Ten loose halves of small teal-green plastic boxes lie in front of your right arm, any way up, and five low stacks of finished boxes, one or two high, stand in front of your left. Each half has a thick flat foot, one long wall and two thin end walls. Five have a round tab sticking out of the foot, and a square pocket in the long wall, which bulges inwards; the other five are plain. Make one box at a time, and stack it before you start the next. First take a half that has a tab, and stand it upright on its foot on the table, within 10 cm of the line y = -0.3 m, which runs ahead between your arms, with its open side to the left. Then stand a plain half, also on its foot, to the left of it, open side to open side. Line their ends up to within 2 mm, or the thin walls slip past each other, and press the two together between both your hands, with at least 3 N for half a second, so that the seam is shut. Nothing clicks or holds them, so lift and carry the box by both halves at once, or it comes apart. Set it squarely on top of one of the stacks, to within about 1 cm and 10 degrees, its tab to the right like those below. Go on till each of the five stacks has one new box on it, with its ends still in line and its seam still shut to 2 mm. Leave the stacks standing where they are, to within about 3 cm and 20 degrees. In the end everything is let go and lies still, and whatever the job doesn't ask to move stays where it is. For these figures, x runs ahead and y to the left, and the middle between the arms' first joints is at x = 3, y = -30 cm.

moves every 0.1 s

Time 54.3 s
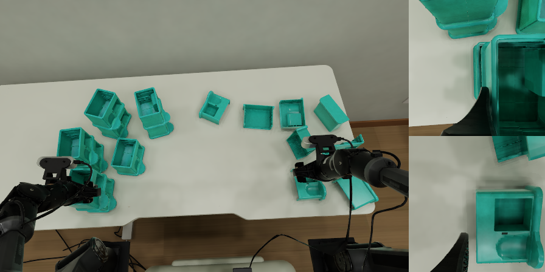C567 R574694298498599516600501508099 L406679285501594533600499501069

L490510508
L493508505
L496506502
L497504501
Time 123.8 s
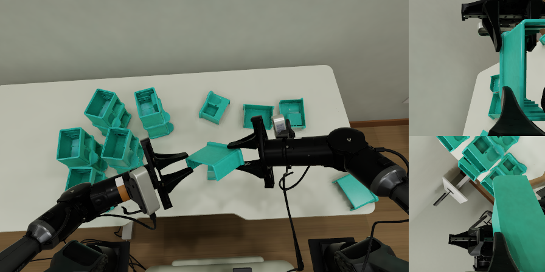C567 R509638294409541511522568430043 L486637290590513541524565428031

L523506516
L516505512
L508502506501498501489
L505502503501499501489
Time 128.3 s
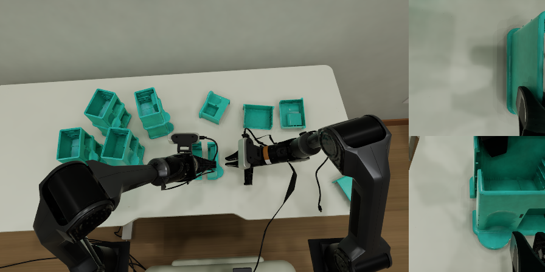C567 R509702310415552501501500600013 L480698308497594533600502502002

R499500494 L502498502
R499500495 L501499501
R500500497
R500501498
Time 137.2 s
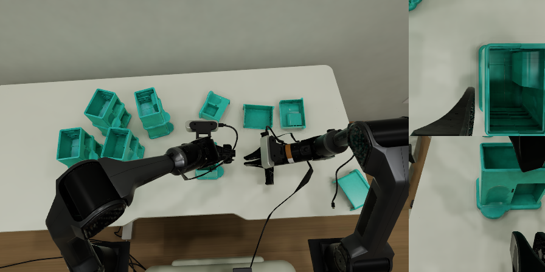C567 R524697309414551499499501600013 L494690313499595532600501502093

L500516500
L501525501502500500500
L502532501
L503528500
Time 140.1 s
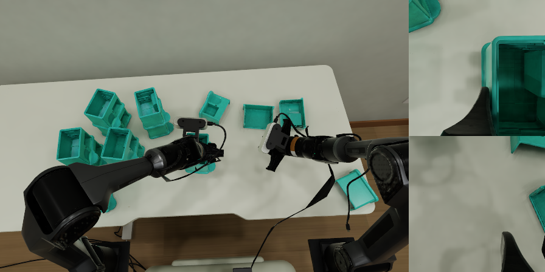C567 R540695325451577541542480589029 L484682314503593536600499494069

R563495550497547471500 L447439500503506498500
R561492550491550478500 L442445500504505498500
R559490548488552484500 L439449500504504498500
R554493542483551494500 L435458499504502499500
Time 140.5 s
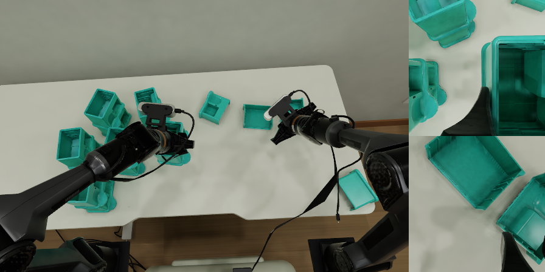C567 R559691343497587549577470557029 L466664315508591540599497488069

R550496536480551501500 L431464498503500500500
R545498531478548509500 L428472498502497502500
R542499528478545513500 L426478498501495503500
R531500519483533514500 L425486498500492503500
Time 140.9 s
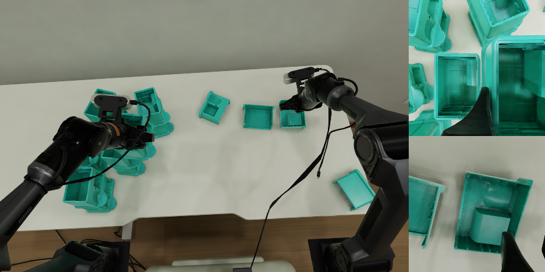C567 R574690356511595528598485513029 L441655315504591542600499493069

R520500512487523512500 L424491497498491503500
R509501504491512508500 L424496497497490502500
R502502501495505504500 L425499498496489501500
R499502499497501502500 L427499500496490500500
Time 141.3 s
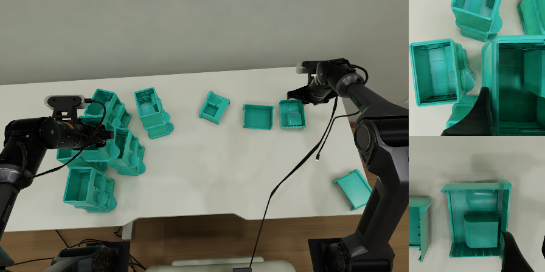C567 R578690358507598519600493498029 L415655314497593537600501506069

L428500502496490500500
R498501499 L442501501497493499500
R498501500 L456500500498495499500
L476498500
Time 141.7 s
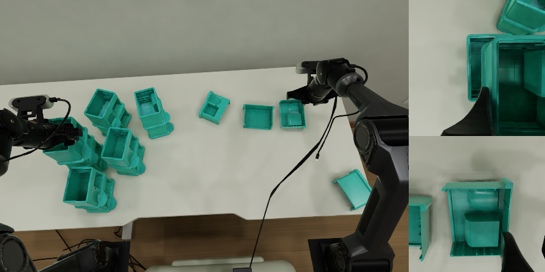C567 R578690358506598517600494499029 L397656314494594532599501514069

L489497501
L497496502
L499496502
L499496502
L499496502
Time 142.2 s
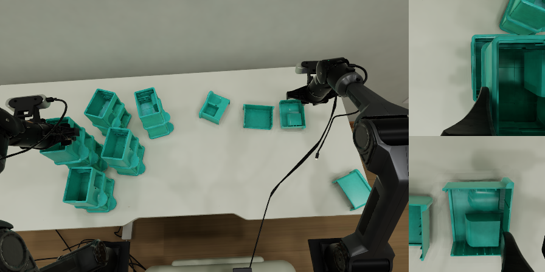C567 R578690358506598517600494499029 L396656314495594532599501514069

L499497502
L499498501
hold
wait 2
L497502503
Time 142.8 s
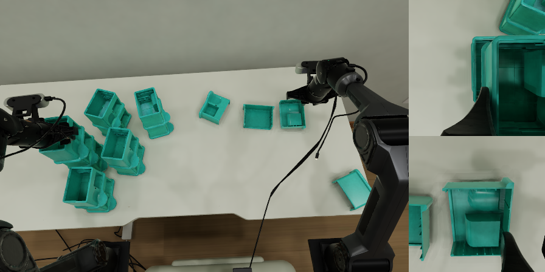C567 R578690358506598517600494499029 L395656314495594533599500515069

L493504506
L489508510501499500500
L485510513
L487511512
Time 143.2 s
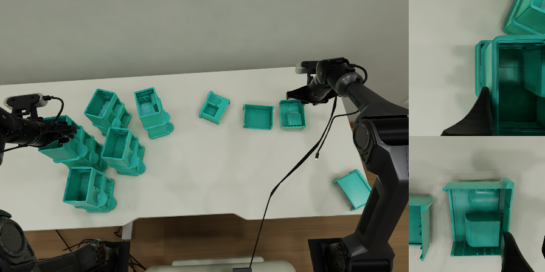C567 R578690358506598517600494499029 L392659316496595532599499515069

L490510510
L494508506
L497507504
L498505502
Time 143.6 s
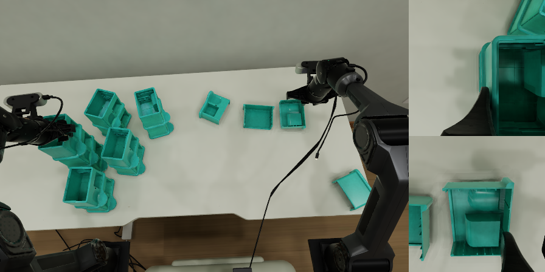C567 R578690358506598517600494499029 L390660318495594533599500515069

L499505500
L500505499
L500505499
L500504499
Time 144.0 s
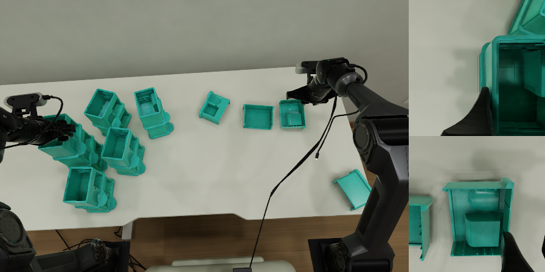C567 R578690358506598517600494499029 L390661318495594534599500515069

L500504499
L500503499
hold
hold
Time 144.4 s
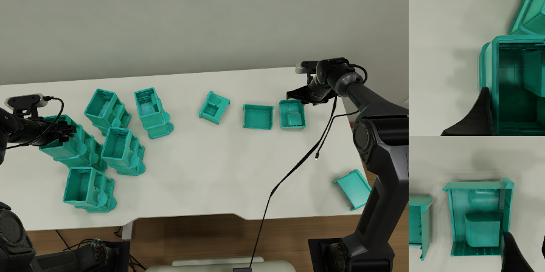C567 R578690358506598517600494499029 L390661318495594534599500515069

L500501500500500500511
L500501500500500500511
L500500500500500500507
hold
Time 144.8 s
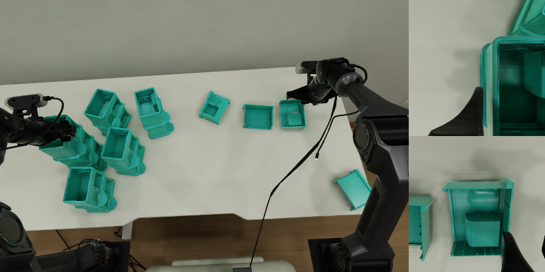C567 R578690358506598517600494499029 L390661318494594534599500515079

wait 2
L501500500500500500509
L501499500500500500509
L501486500
L501474500
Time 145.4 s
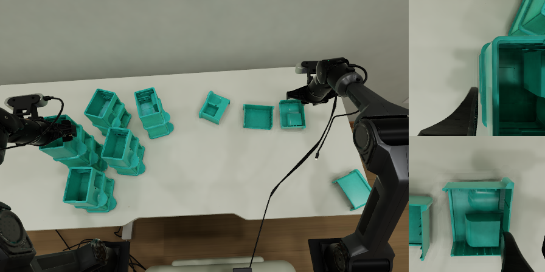C567 R578690358506598517600494499029 L390660318495594534599500515087

L500464500
L499459500
L499470499
L499483498
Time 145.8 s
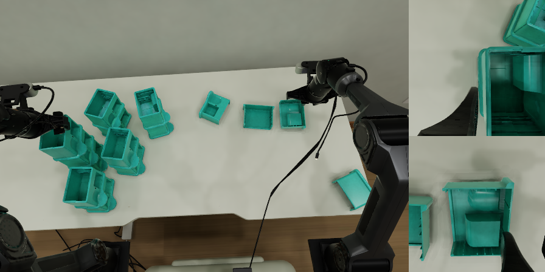C567 R578690358506598517600494499029 L391651319496594534599499514087

L499491498
L498493498
L498493499
L498493499
